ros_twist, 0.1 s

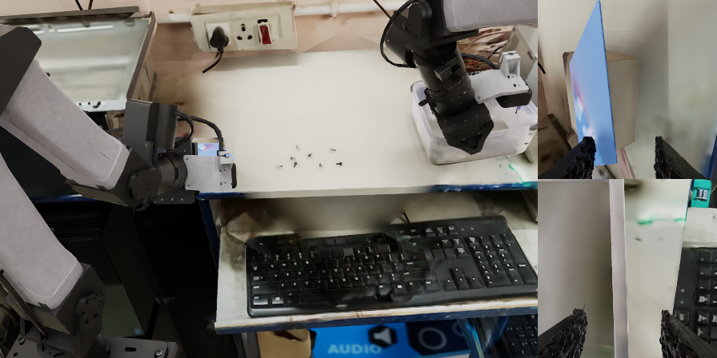R 397 -191 66, 19 -42 -89, -97 -21 -10, 47. L 343 261 35, 80 -1 -60, -60 -4 -80, 38. Camera -245 2 556, 73 15 -67, 13 -99 -8

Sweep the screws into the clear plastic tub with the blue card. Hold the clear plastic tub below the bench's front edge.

right_twist: {linear: {x: 0.006, y: -0.006, z: -0.018}, angular: {x: 0.00, y: 0.00, z: 0.00}}
right_gripper: {position: 0.047}
left_twist: {linear: {x: 0.008, y: 0.000, z: 0.006}, angular: {x: 0.00, y: 0.00, z: 0.00}}
left_gripper: {position: 0.037}
